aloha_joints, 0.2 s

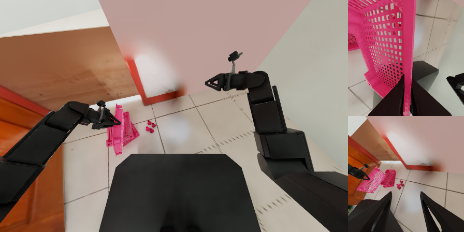R joints -22 24 9 -101 -65 10 70, 583 -146 453, 47 74 -49, 59 -67 -44, 57. L joints 2 -50 -11 101 91 27 -76, 440 314 312, 8 -60 -80, 26 -76 59, 9. Torso joints 322. Base. Camera 220 25 769, 50 0 -87, 0 -100 0
[0.036, -0.871, -0.186, 1.757, 1.584, 0.476, -1.321, 0.09, -0.377, 0.411, 0.150, -1.756, -1.134, 0.169, 1.224, 0.57, 0.322, 0.000, 0.000, 0.000]

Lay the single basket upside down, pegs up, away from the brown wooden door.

[0.107, -0.877, -0.252, 1.761, 1.633, 0.493, -1.306, 0.00, -0.391, 0.416, 0.189, -1.734, -1.197, 0.190, 1.202, 0.58, 0.322, 0.000, 0.000, 0.000]
